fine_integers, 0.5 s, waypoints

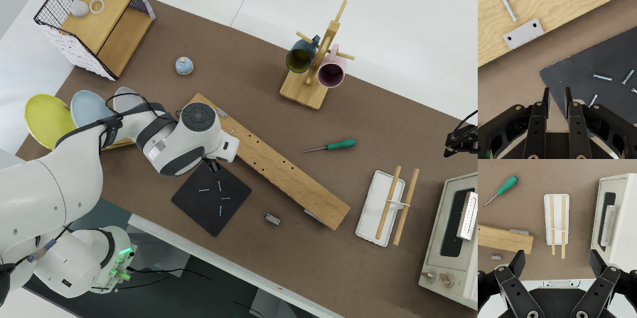R 565 -369 381, -5 -5 -100, 0 -100 5, 88. L 400 197 86, -2 3 -100, -64 -77 -1, 22. Camera 228 16 979, 23 10 -97, 41 -91 0
56515,-36941,38100,30946,-31,-817,8757,40005,19679,8555,-29363,10547,446,2210

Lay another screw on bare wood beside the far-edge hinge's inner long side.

56513,-36943,38102,30946,-32,-817,8760,31222,18189,4473,-27863,14513,33,2160
